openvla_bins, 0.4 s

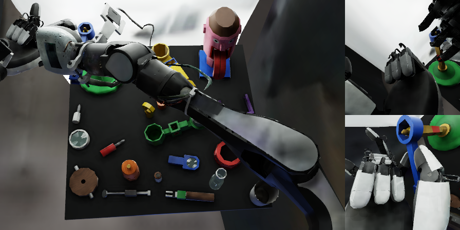R -196 -149 771, 2 13 99, 100 9 -3, 10, tips 43 84 58, 44 49 63, 24 70 -1, 38 69 -17, 50 68 -32. L -340 -234 743, -19 -98 3, 63 -10 77, 97, tips 19 -127 78, 16 -4 80, 20 -72 15, 37 -71 4, 53 -69 -8. Camera 854, 0 -37 -93

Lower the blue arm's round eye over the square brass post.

128 131 134 128 128 128 0 128 128 128 128 128 128 128 128 128 128 128 128 128 128 128 128 128 128 128 128 128 255 128 128 128 128 128 128 128 128 128 128 128 128 128 128 128
